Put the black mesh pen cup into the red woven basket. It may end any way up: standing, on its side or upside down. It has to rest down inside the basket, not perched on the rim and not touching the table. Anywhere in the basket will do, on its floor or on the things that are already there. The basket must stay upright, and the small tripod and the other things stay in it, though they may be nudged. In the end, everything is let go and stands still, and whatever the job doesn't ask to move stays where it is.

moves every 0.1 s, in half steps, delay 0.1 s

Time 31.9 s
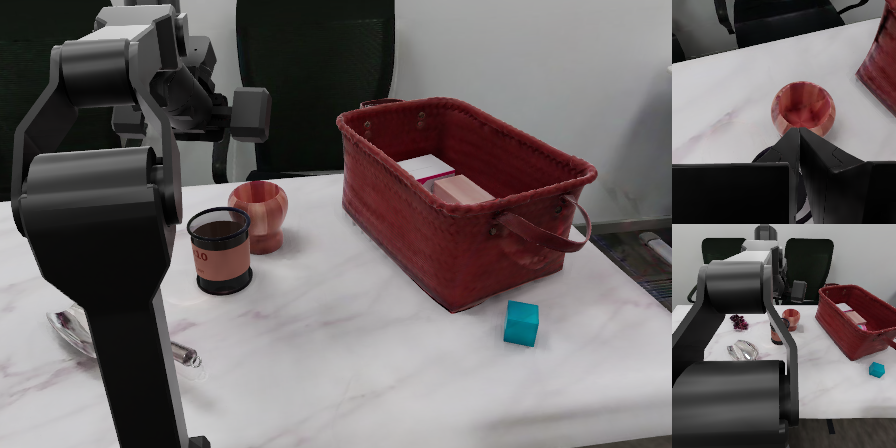C532 R461578431511568572599498487000

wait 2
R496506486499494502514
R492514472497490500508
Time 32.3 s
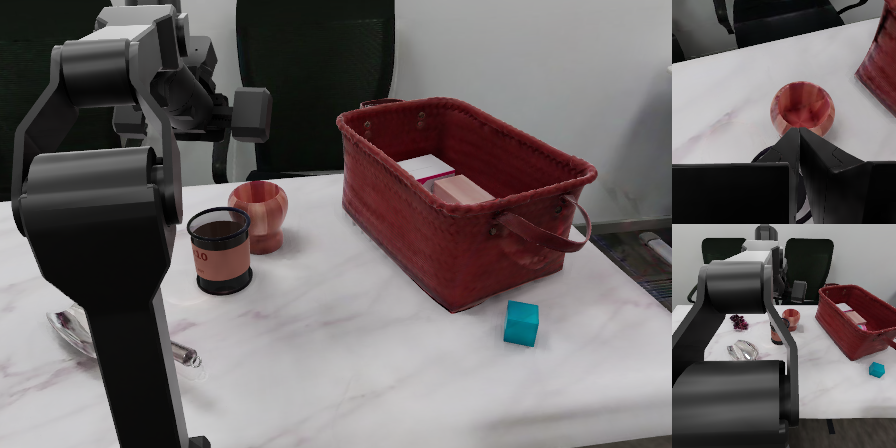C532 R462578431511568572599498487001

R486522457497484500516
R482528450496478499505
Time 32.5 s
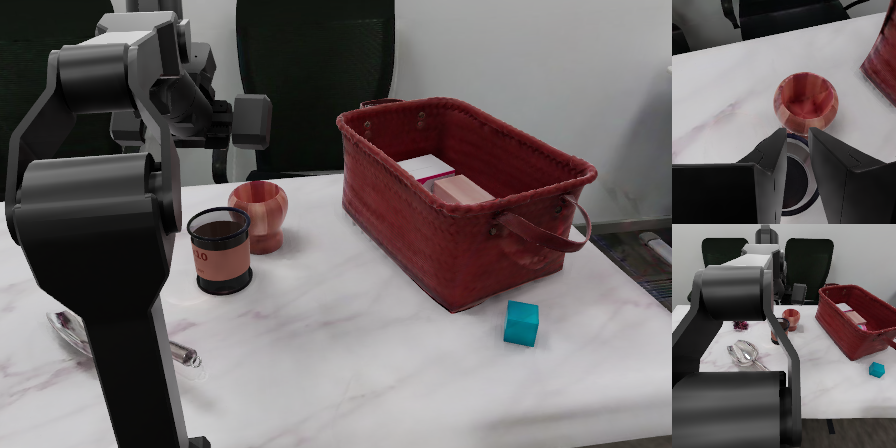C532 R461580427508569572600499490011

R478542442493474499518
R476550441493472499509
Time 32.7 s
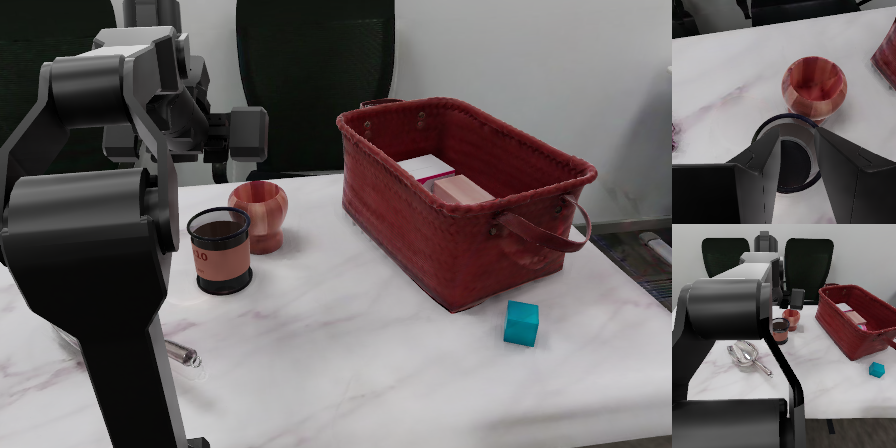C532 R459583422502571571600499498021

R479554454494474500516
R482554469496478499510
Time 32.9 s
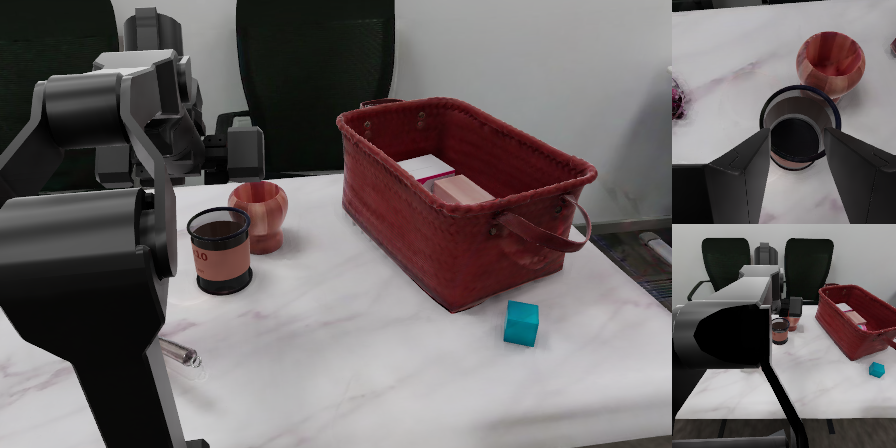C532 R457588416495573569600499508032

R486542488497486500506
R492536501498492499500
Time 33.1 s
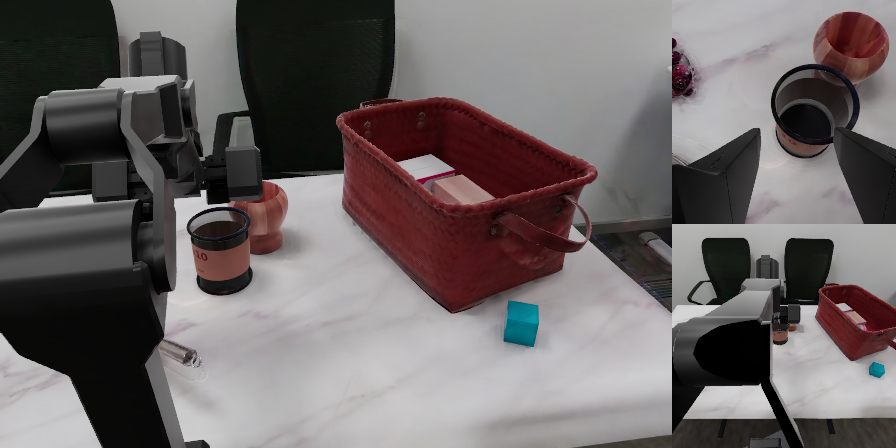C532 R455593414490574567599499515041

R496516505
R497506503
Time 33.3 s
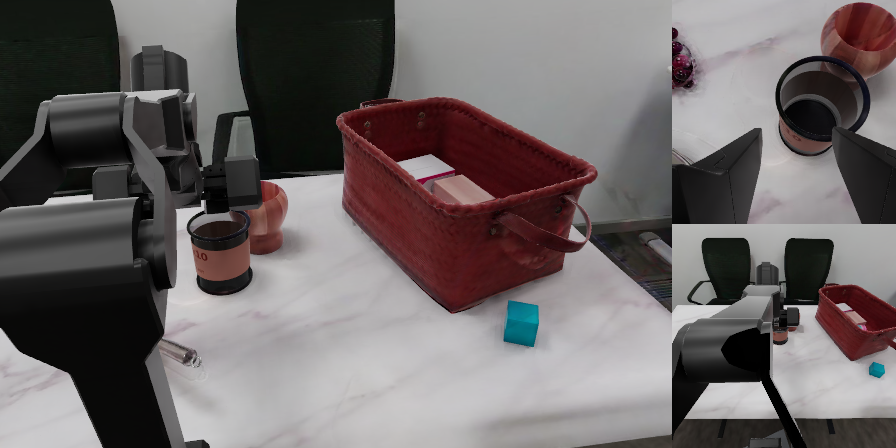C532 R454596414489574567599499517040

hold
hold
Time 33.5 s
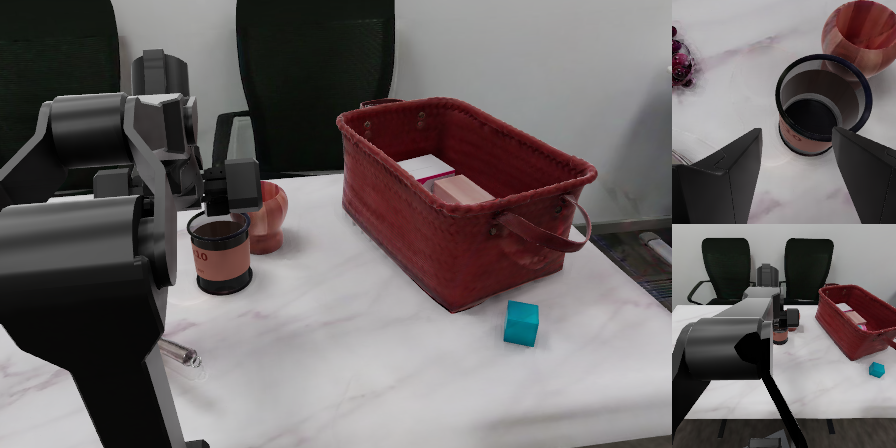C532 R454597414489574567599499517040

R496510515
R491518529
R484526544
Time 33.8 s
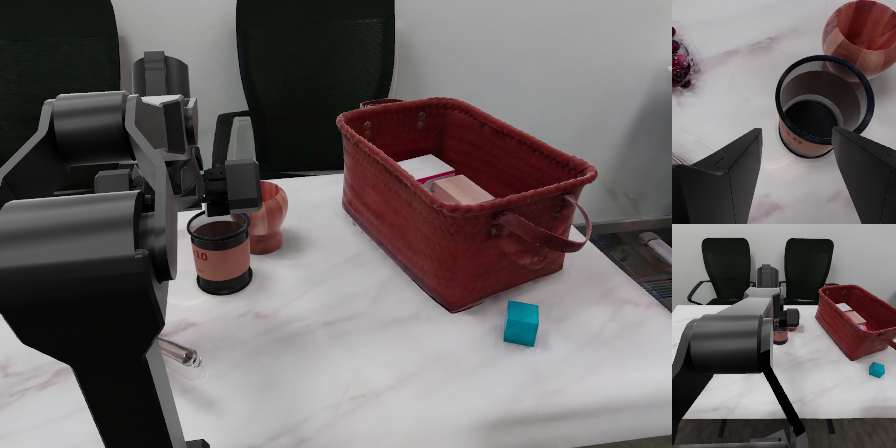C532 R454598416489574567599499517040

R483532551
R482536553
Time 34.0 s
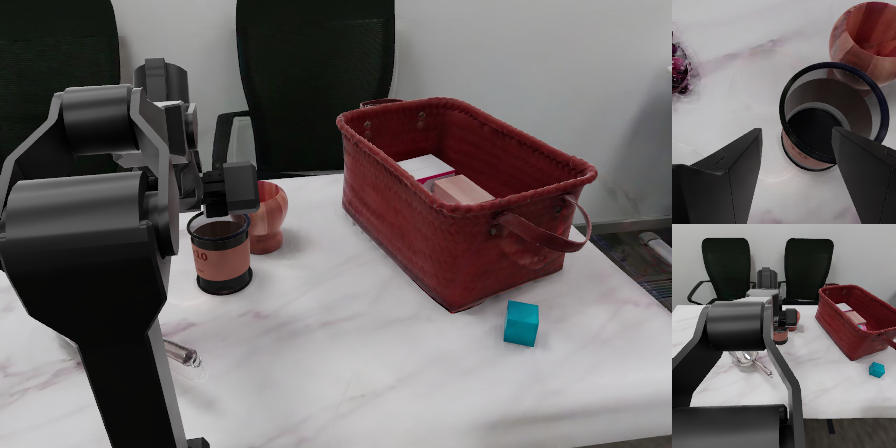C532 R452601420489574567598499518040

R484538550
R491536539
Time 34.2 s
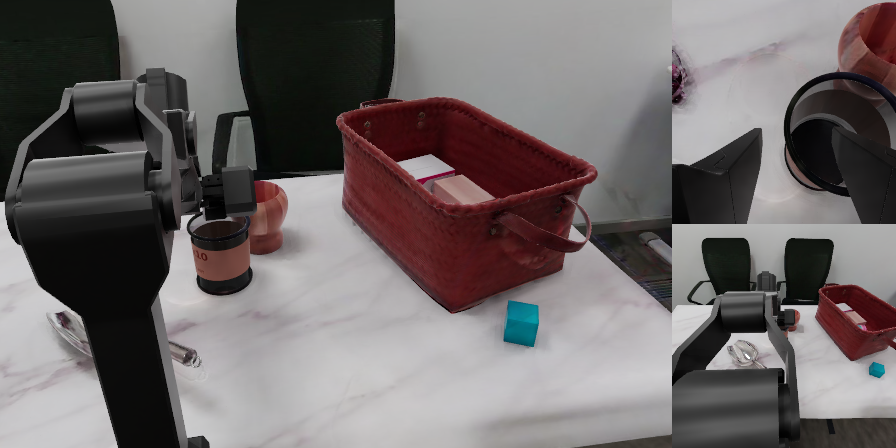C532 R451605425489574566598499518040

R491532529
R495526519502498501490
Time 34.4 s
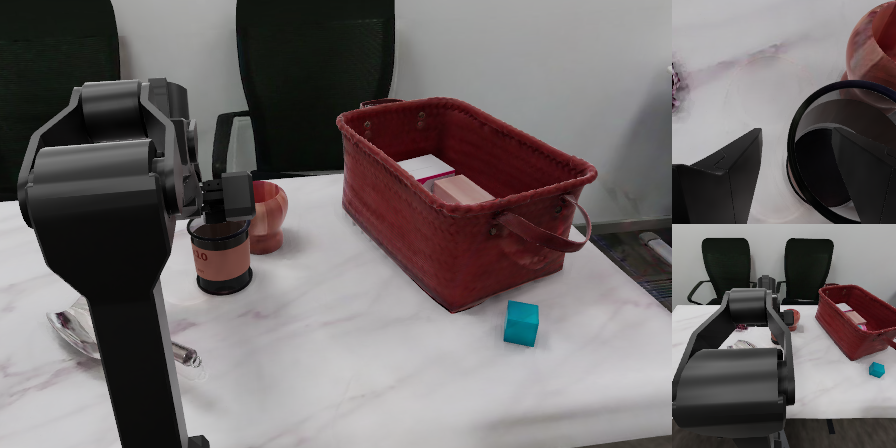C532 R450609429489574566598499518040

R497520513502498501490
R498512506500500500469
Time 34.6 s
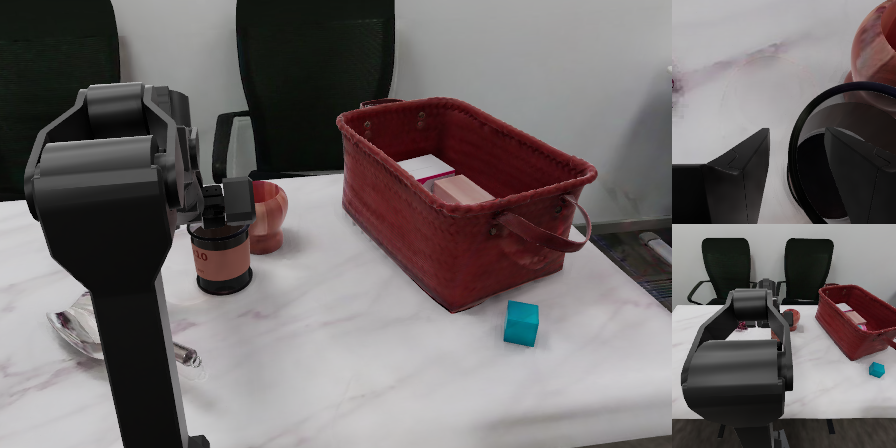C532 R449612430489574567598499518030

R500506503499500502472
R499500502500500500484
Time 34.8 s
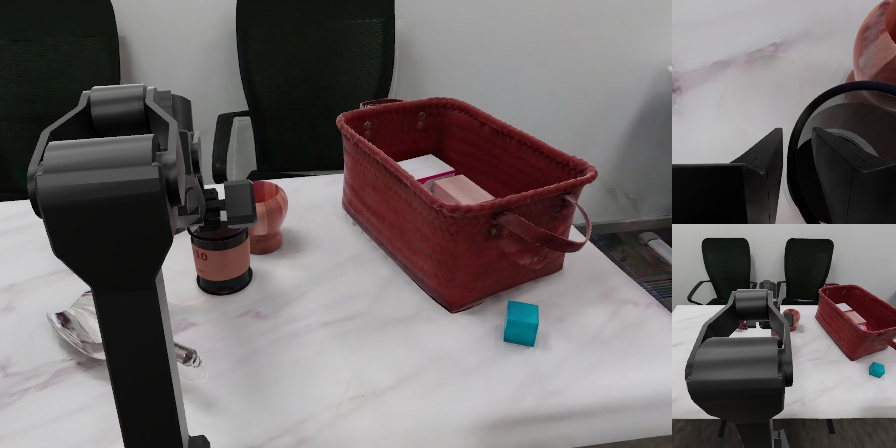C532 R449613431488574567598499518011

hold
hold
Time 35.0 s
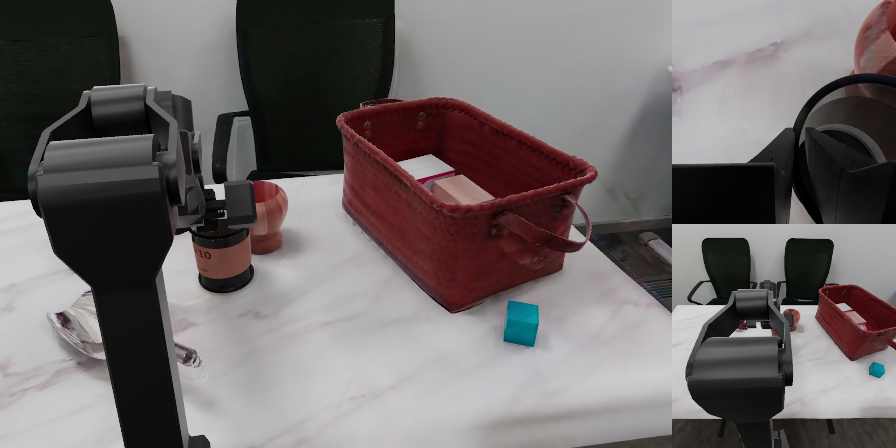C532 R449613431488574567598500518005

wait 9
R501488498
R500472500
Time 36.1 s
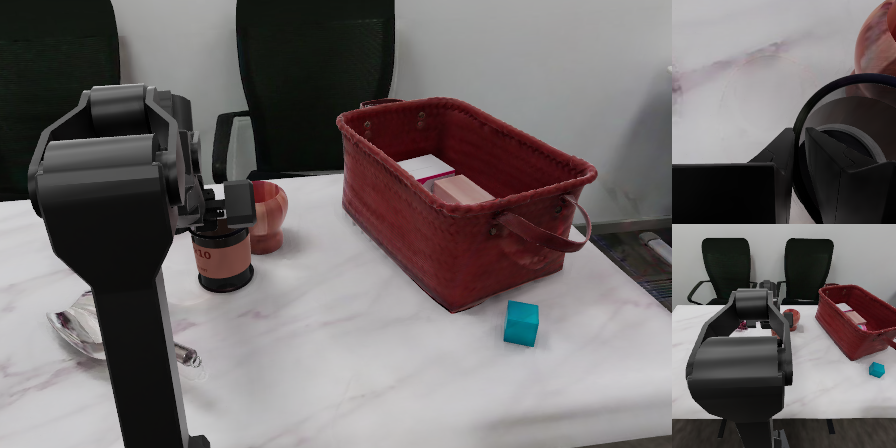C532 R449613431488574567598500518005

R501450498
R500438497
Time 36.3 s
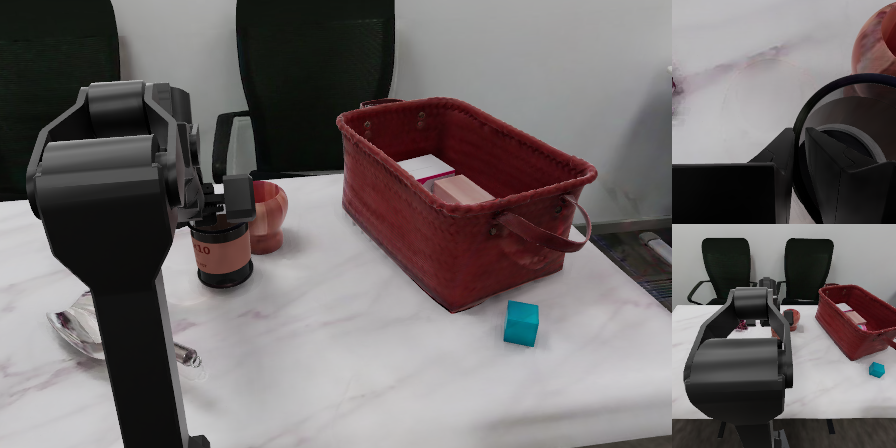C532 R449609431488574566598500518005

R503416497502512501496
R501404496502522501496
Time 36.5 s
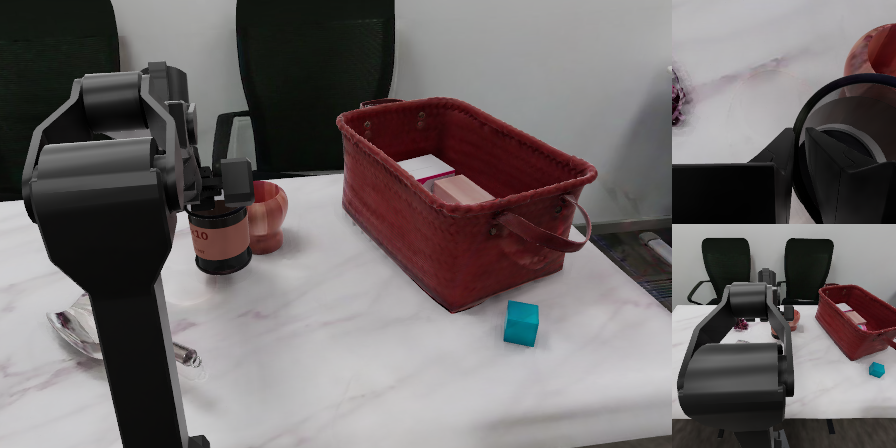C532 R449603431489574567599499517005

R524400499504534501496
R548402501506538500496
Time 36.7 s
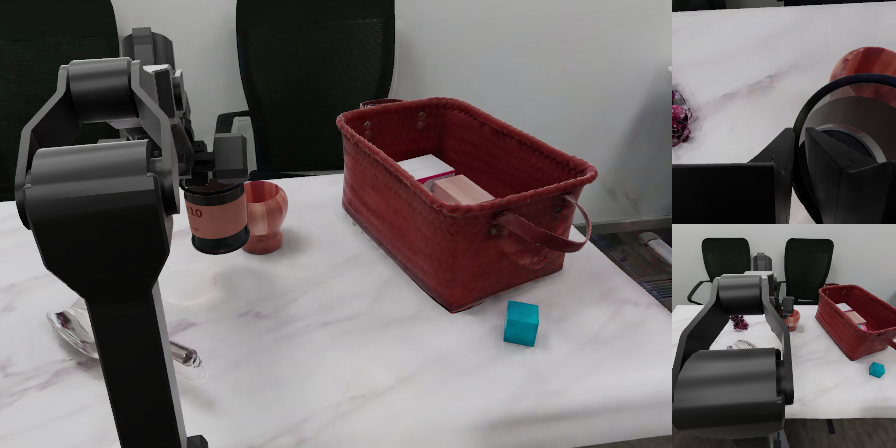C532 R450592431495573568600500508005

R579420506506538500496
R593432510506534500496
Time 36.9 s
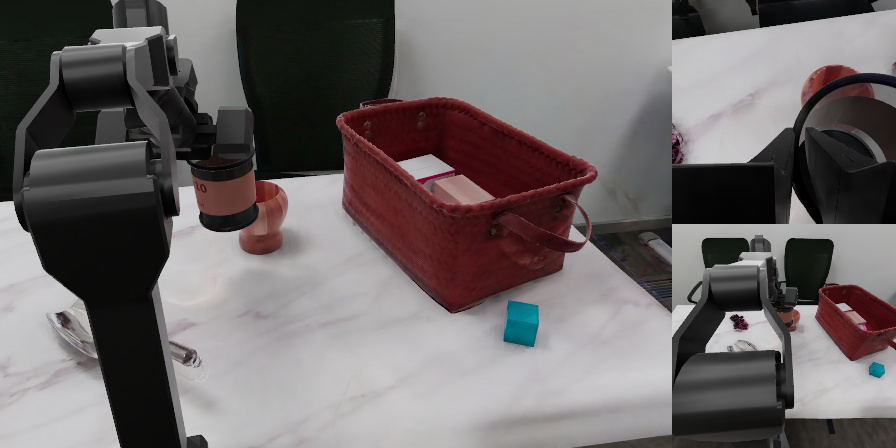C532 R455583432505571570600499495005

R606448514504530501496
R606452514503528500496
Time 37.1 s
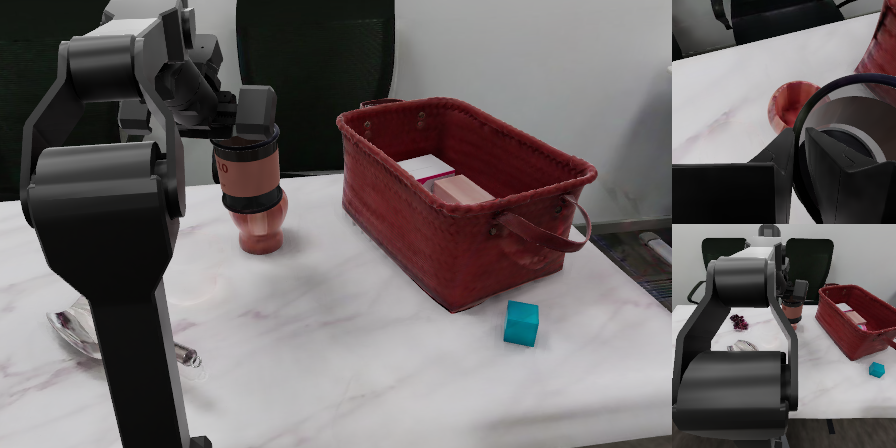C532 R465577433513570570599499483005

R609456513503526500496
R606456514503526500496
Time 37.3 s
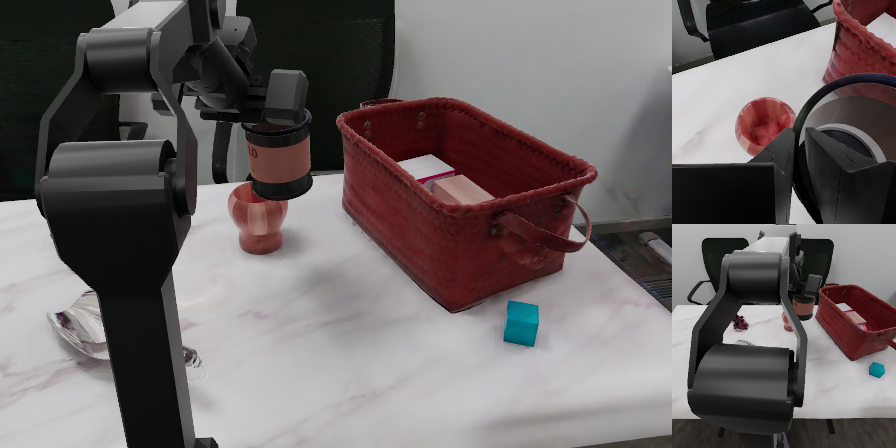C532 R476572435520569569597499474005

R603456514504526501496
R602458512504526501496
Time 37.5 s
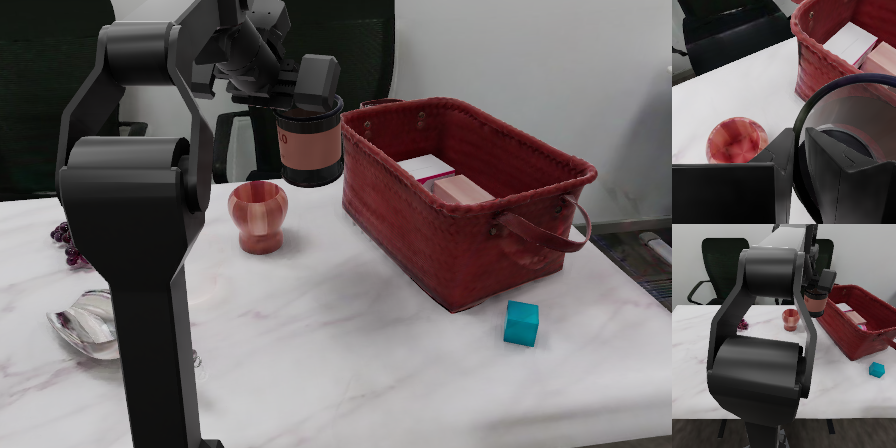C532 R487568436526569568594499465005

R588464511503522500496
R576468509503518500496
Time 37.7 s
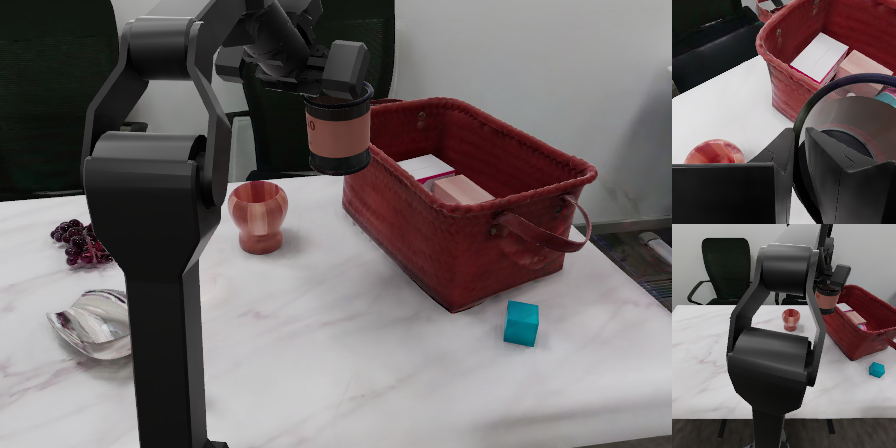C532 R497564437532568566590500457005

R559478505501514498496
R546482505500512500496
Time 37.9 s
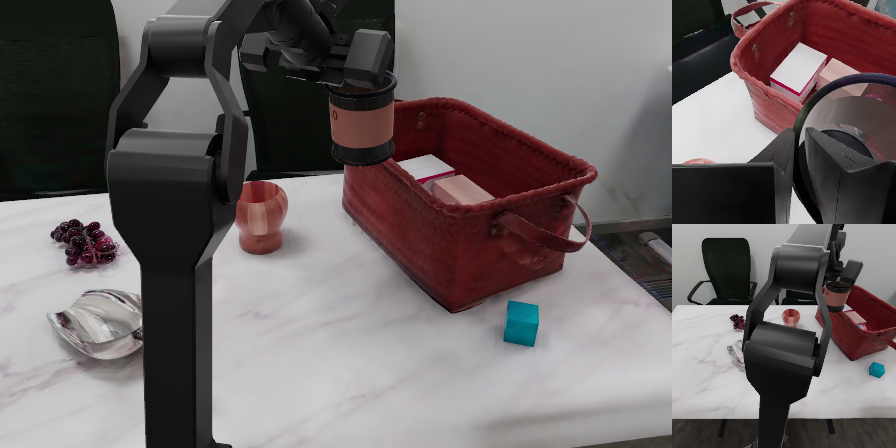C532 R504561438536567565588500452005

R526490503500506500496
R507496501
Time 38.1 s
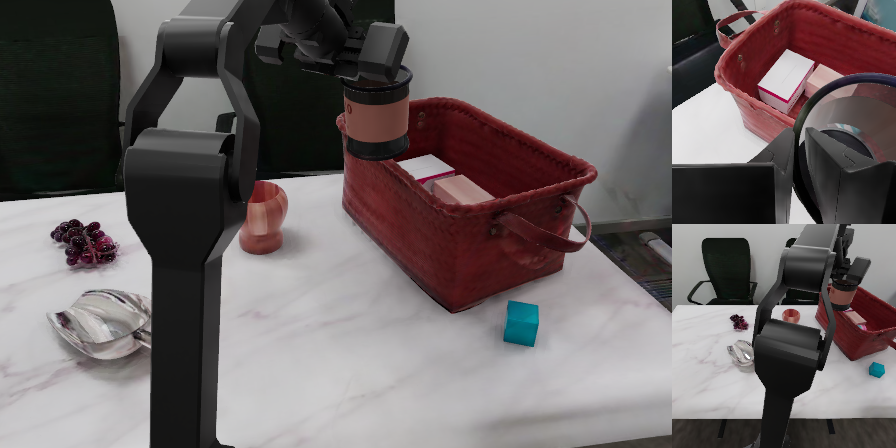C532 R508560439538567564586499449005

hold
hold
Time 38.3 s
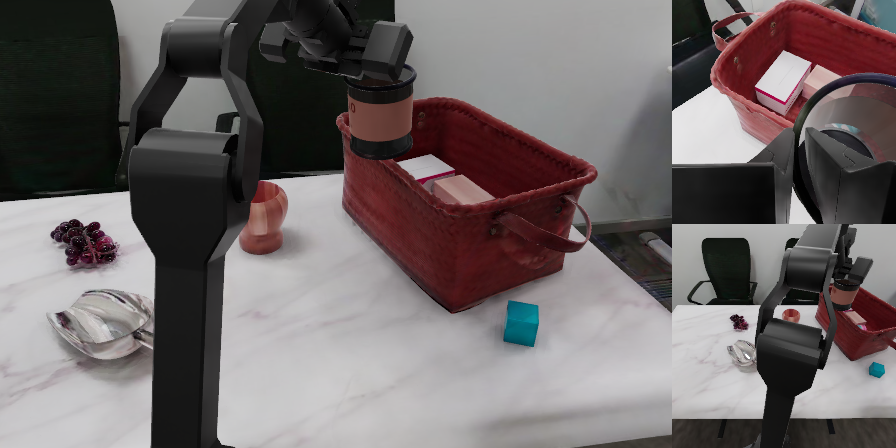C532 R509559439539567563586500448005

hold
hold
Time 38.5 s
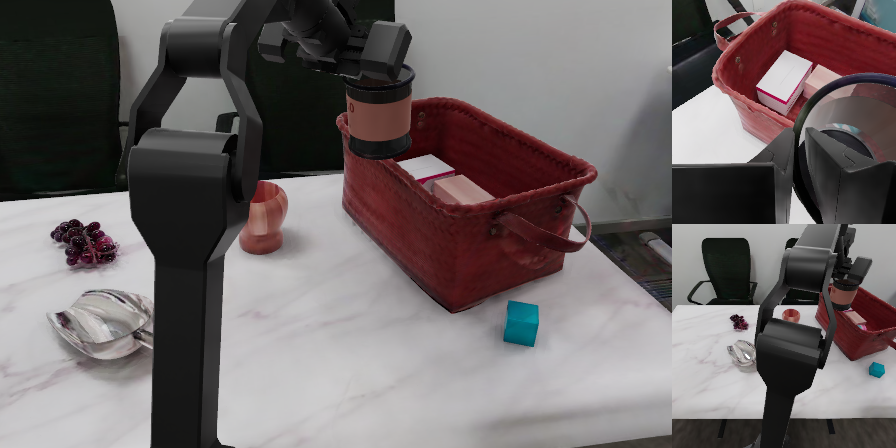C532 R509559439539567564586500448005

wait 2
R518502510504500498496
R534504521510500498496
R552500528514500496496
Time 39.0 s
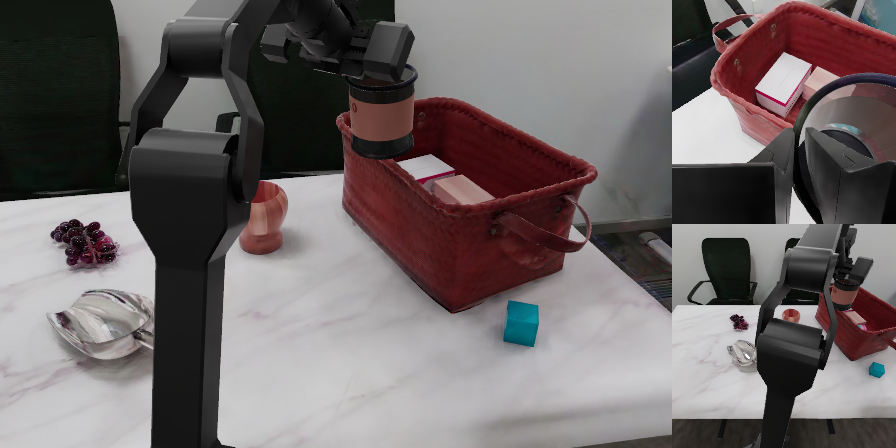C532 R511560440539566565586500448005

R558498533516498493496
R569500539518498491496
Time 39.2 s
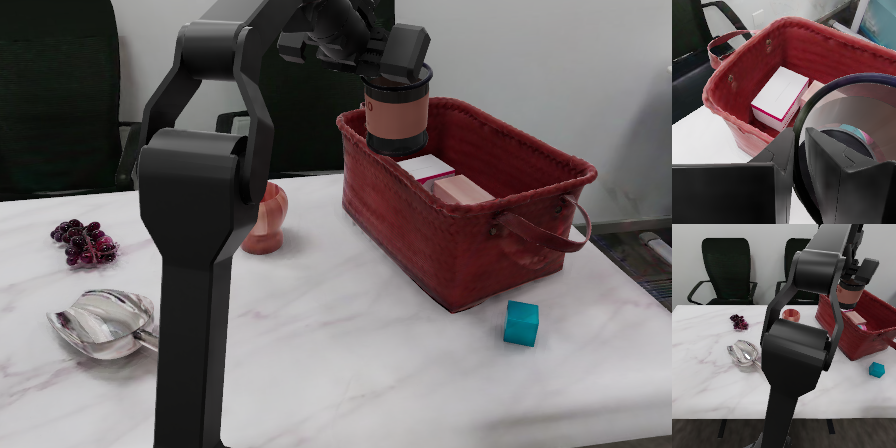C532 R516560443540561568586502448005

R578500544521498491496
R587504549522498492496
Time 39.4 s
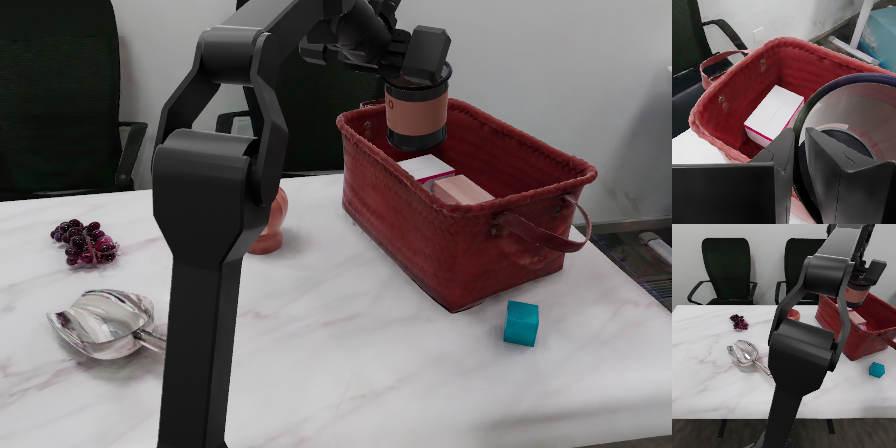C532 R523560447541556572586502449005

R593504554523498491496
R589520556521498491496
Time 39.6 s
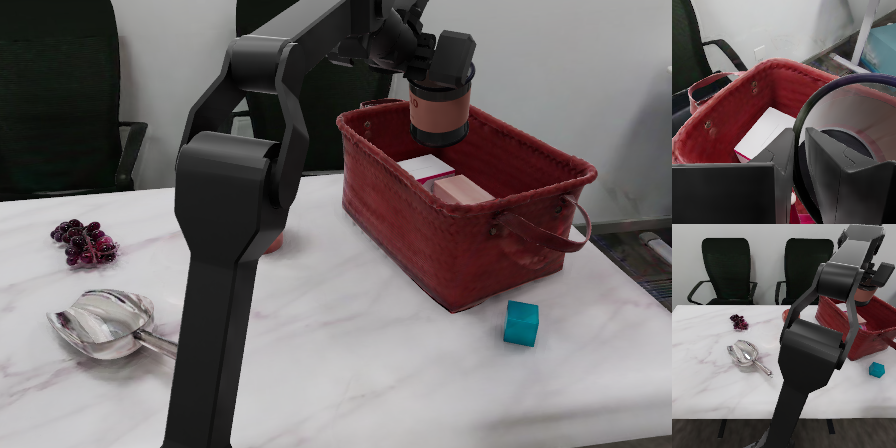C532 R532561452542549577587504450005

R584536555516498493496
R561560551507498498496
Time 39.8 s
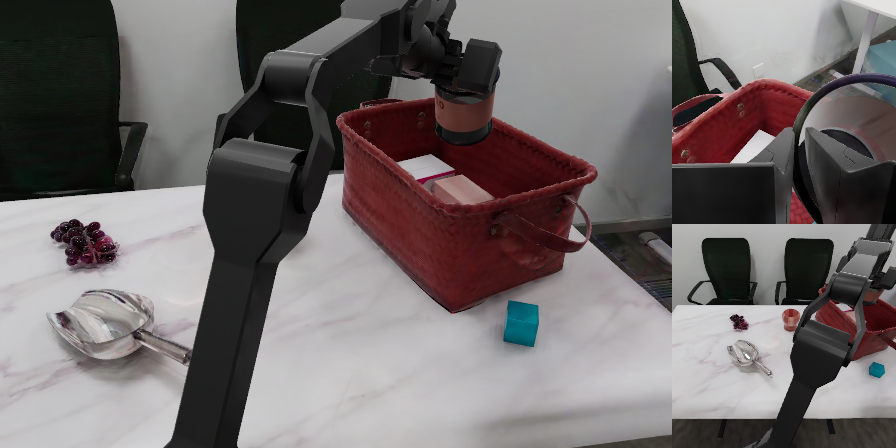C532 R542564458543543580587505451005

R546576544
R526578535496500502496
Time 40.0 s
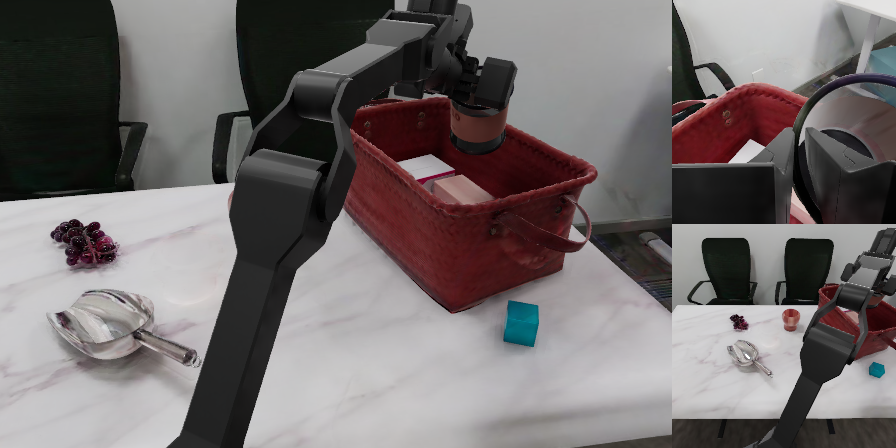C532 R548571462542541581587506451005

R517580530493500505496
R510566522495500503496
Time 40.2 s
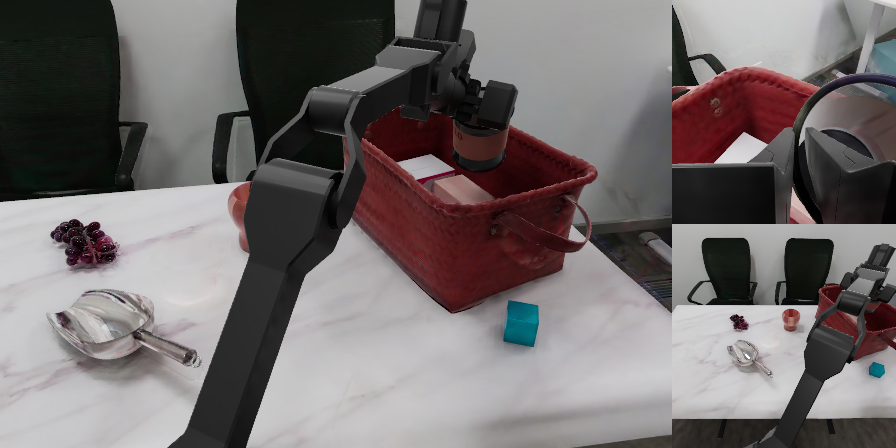C532 R550580466542543580587506451005

R510560519
R508546515497500500496
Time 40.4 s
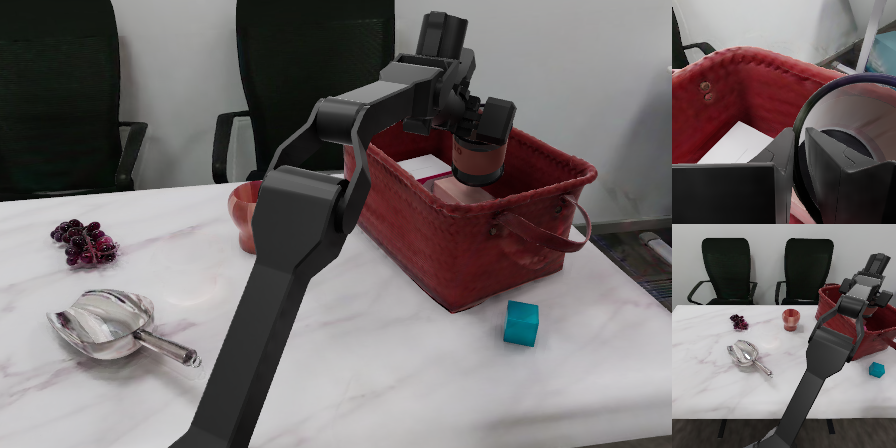C532 R551587467541545579587506451005

R507538511496500502496
R503526505
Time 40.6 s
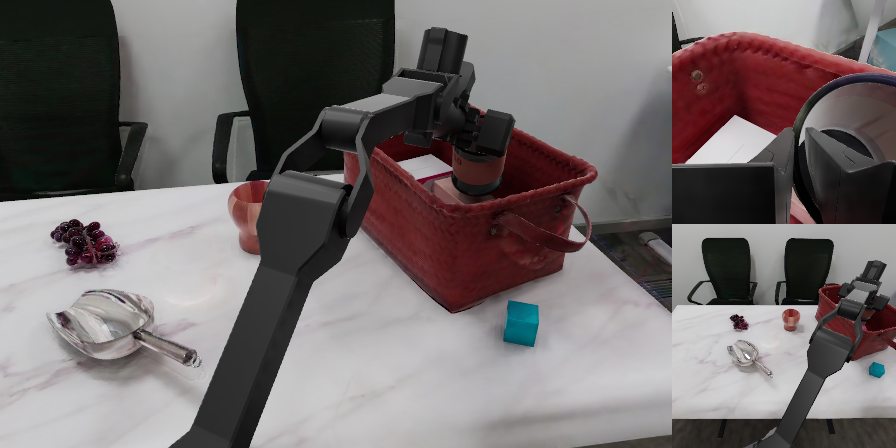C532 R551591469541546579587506451005

R502518504
R502508501
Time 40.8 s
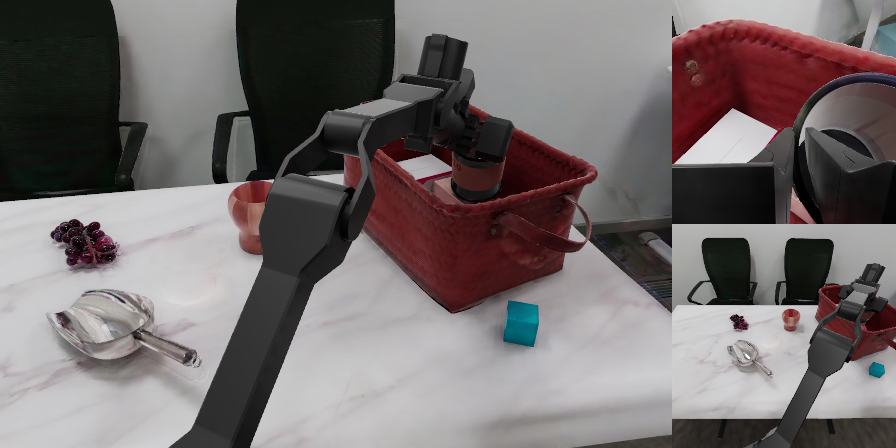C532 R552594469541547578587506451005

hold
hold
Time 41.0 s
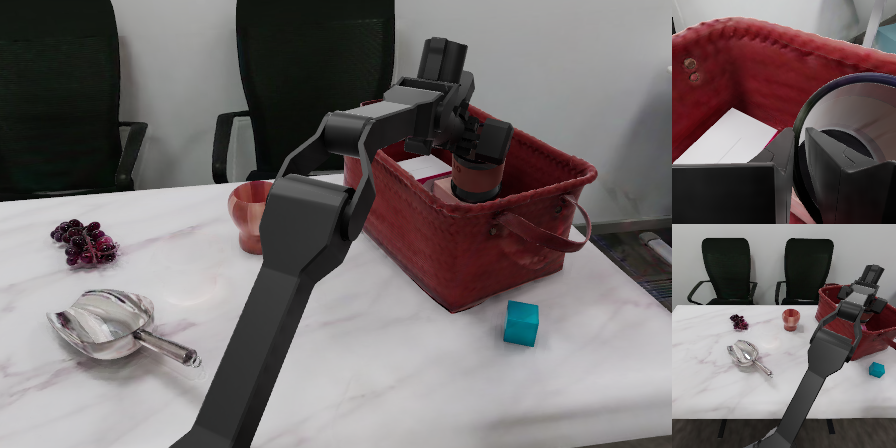C532 R552594469541547578587506451005

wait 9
R502498501500500500514
R500502500500500500511
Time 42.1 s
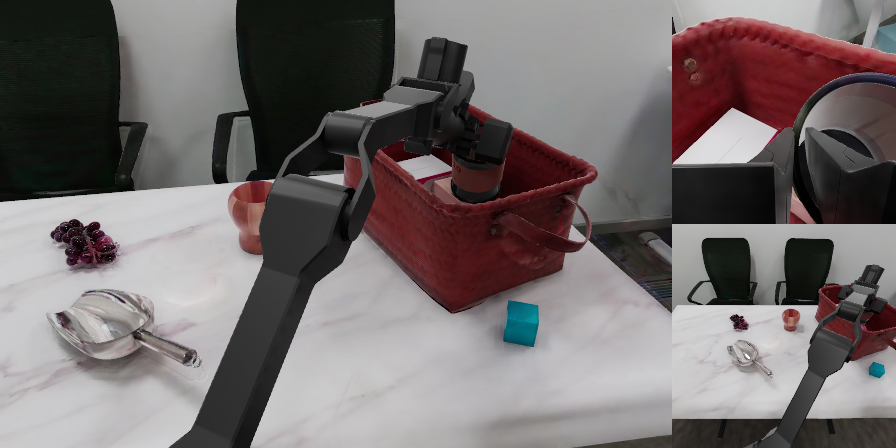C532 R552594469541547578587506451005

R499500502500500500509
hold
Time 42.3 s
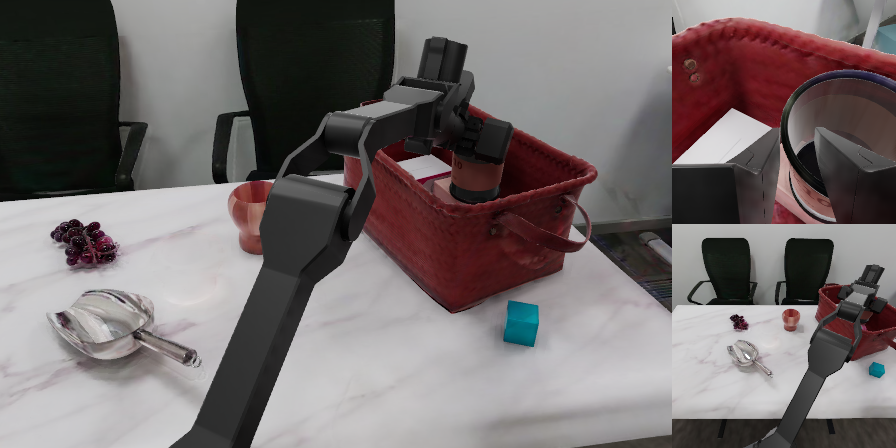C532 R552594469541547578587506451016

hold
hold
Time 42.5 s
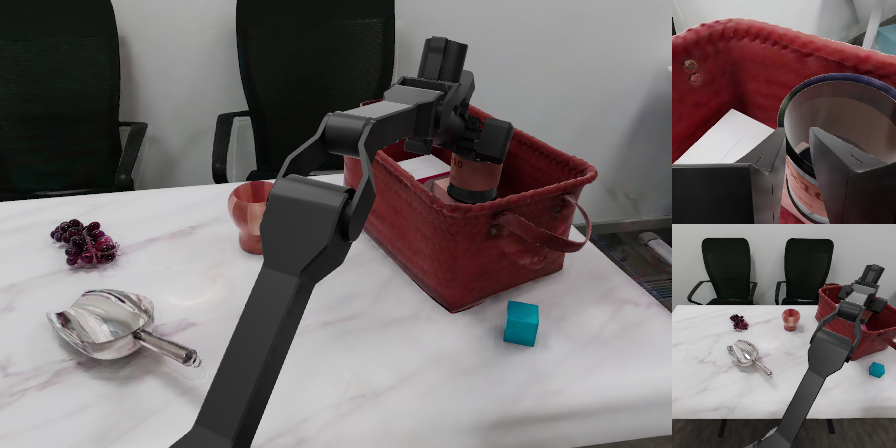C532 R552594469541547578587506451014

hold
hold
R500498500500500500511
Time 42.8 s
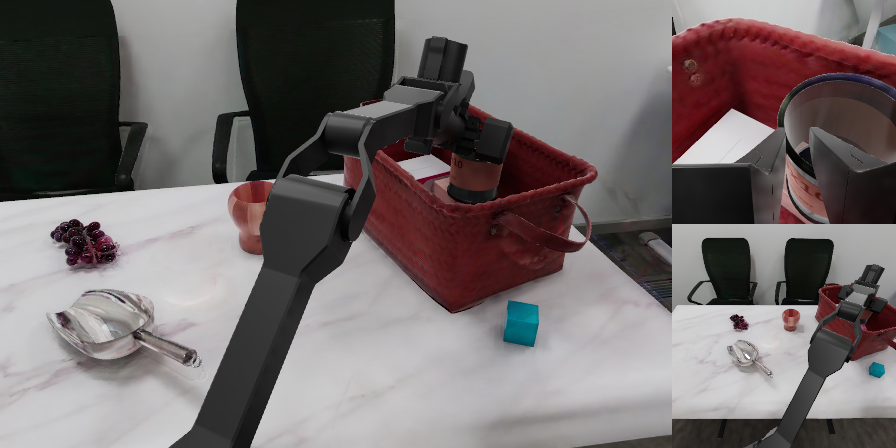C532 R552594469541547578587506451014

R498492499500500500511
R498482499503500500510
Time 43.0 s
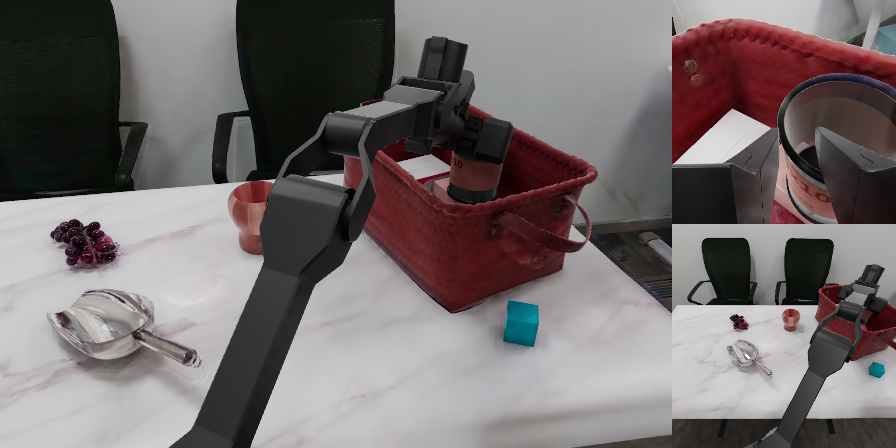C532 R552594469541547578587506451023

R498472499505500497505
R496454492505500497509
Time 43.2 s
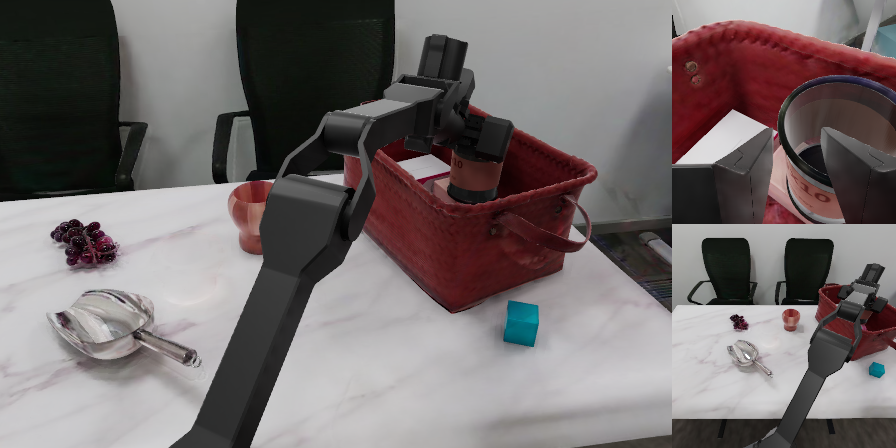C532 R552593469541546579587506451029

R494442485505500497505
R479434459499500502517
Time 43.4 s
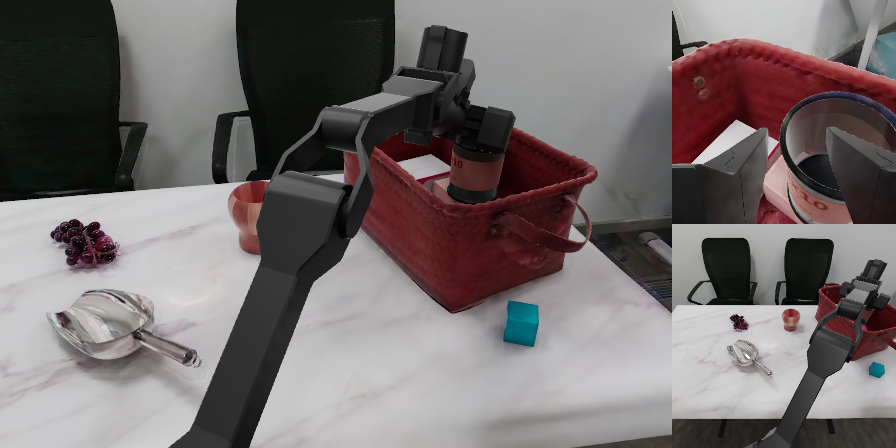C532 R551588469541544580587506451034

R467432436493500505514
R459434421495500503540
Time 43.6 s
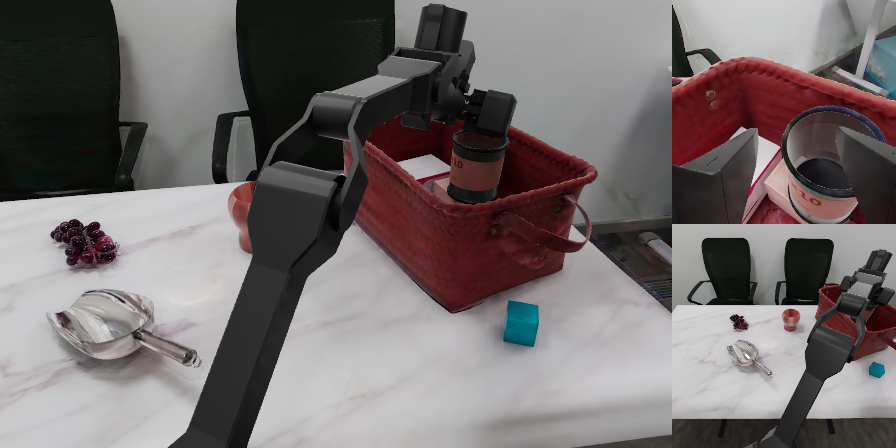C532 R549580464541545579587506451048

R456434419497500500535
R462442424498500499522
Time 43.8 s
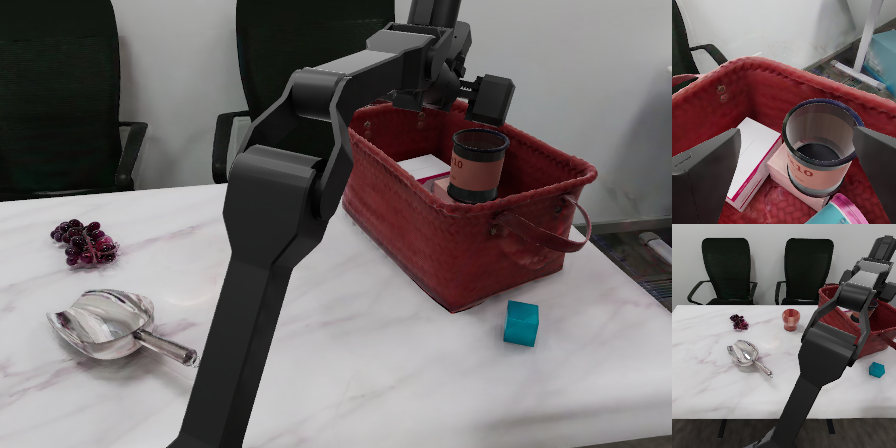C532 R545573456541546579587506451075

R469448432
R473458448
